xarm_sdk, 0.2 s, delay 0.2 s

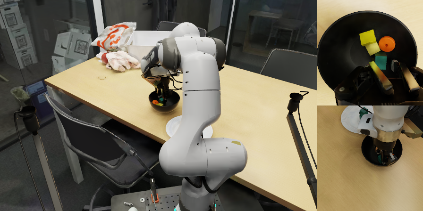R 689 18 34, 7 1 -100, 87 49 6, 43. Camera -515 197 842, 81 -11 -57, -13 -99 -1
arm.set_servo_cartesian([688.6, 17.6, 33.6, 176.4, 1.2, 119.1])
arm.set_gripper_position(419)

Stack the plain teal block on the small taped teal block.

arm.set_servo_cartesian([687.9, 17.6, 33.4, 176.5, 1.1, 119.1])
arm.set_gripper_position(36)
